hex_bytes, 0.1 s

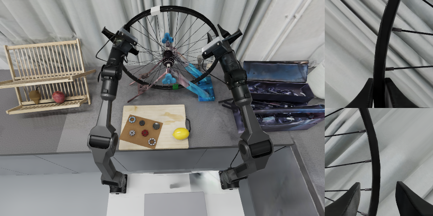R 204 434 615, -23 -18 96, 70 -71 4, 41. L -162 439 647, 16 -15 98, 70 71 -1, 11. Camera 904, -1 86 51, 100 2 0

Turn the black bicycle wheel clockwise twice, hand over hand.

8077F98508077FE7FC933800800800800800800FFF
